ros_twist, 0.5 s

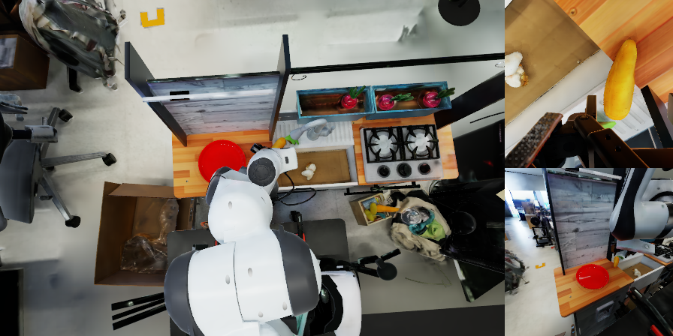R 579 -43 97, 31 -16 -94, 60 80 7, 59. Camera 385 40 1118, 14 -1 -99, -4 -100 0

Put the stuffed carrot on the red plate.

twist: {linear: {x: 0.001, y: -0.001, z: 0.000}, angular: {x: 0.00, y: 0.00, z: 0.00}}
gripper: {position: 0.058}
